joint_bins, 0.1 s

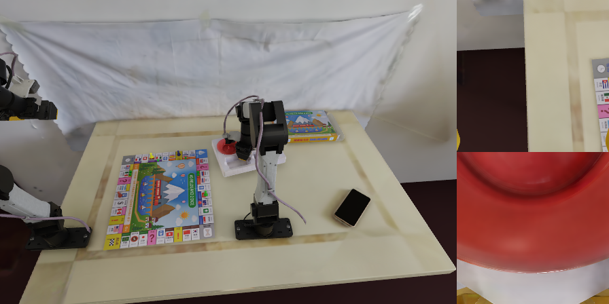R joints 5 105 71 -56 1 -55, 326 -322 54, 0 -1 -100, 87 -49 1, 39. L joints 12 76 99 -83 7 11, 275 390 328, 52 0 -85, -1 -100 0, 94. Camera -437 -198 863, 70 -4 -72, -5 -100 1

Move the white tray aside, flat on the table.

126 118 116 129 127 128 89 128 128 128 128 128 128 255
